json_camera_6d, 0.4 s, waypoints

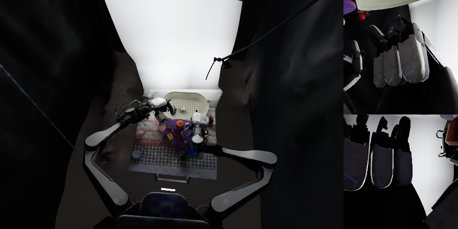R 96 67 1150, -66 0 75, -51 74 -44, 87, tips 31 130 72, 33 14 80, 22 74 7, 37 72 -7, 50 71 -23. L -14 14 1217, 75 61 26, 51 -78 36, 41, tips 24 -104 79, 24 -38 81, 19 -76 9, 34 -74 0, 49 -77 -18. Camera 1162, 1 -52 -86
{"right": {"position": [0.096, 0.067, 1.150], "rotation": [0.554, 0.673, 0.489, -0.508, 0.739, -0.442], "gripper": 0.087, "thumb": [0.031, 0.130, 0.072], "index": [0.033, 0.014, 0.080], "middle": [0.022, 0.074, 0.007], "ring": [0.037, 0.072, -0.007], "little": [0.050, 0.071, -0.023]}, "left": {"position": [-0.014, 0.014, 1.217], "rotation": [-0.428, 0.134, 0.894, 0.512, -0.779, 0.361], "gripper": 0.041, "thumb": [0.024, -0.104, 0.079], "index": [0.024, -0.038, 0.081], "middle": [0.019, -0.076, 0.009], "ring": [0.034, -0.074, 0.000], "little": [0.049, -0.077, -0.018]}}

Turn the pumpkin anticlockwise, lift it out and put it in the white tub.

{"right": {"position": [0.085, 0.071, 1.147], "rotation": [0.553, 0.665, 0.502, -0.481, 0.747, -0.460], "gripper": 0.093, "thumb": [0.031, 0.129, 0.072], "index": [0.033, 0.015, 0.080], "middle": [0.022, 0.074, 0.007], "ring": [0.037, 0.072, -0.007], "little": [0.050, 0.071, -0.023]}, "left": {"position": [-0.037, 0.036, 1.208], "rotation": [-0.424, 0.213, 0.880, 0.533, -0.727, 0.433], "gripper": 0.039, "thumb": [0.024, -0.103, 0.079], "index": [0.024, -0.038, 0.081], "middle": [0.019, -0.076, 0.009], "ring": [0.034, -0.074, 0.000], "little": [0.049, -0.077, -0.018]}}
